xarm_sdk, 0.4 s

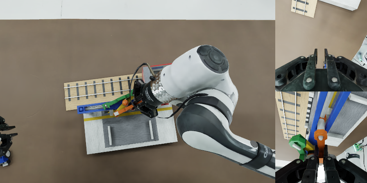R 508 16 215, -19 46 -87, -92 -40 -1, 11. L 419 403 263, 1 1 -100, -92 -39 -1, 20. Camera 454 15 873, 15 -1 -99, 0 -100 1
right.set_servo_cartesian([508.3, 15.6, 215.4, -179.4, 29.9, -66.0])
right.set_gripper_position(105)
left.set_servo_cartesian([418.6, 402.7, 262.9, -179.6, 0.2, -67.1])
left.set_gripper_position(194)

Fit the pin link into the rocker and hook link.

right.set_gripper_position(251)
left.set_servo_cartesian([418.4, 402.6, 262.9, -179.6, 0.2, -67.1])
left.set_gripper_position(196)
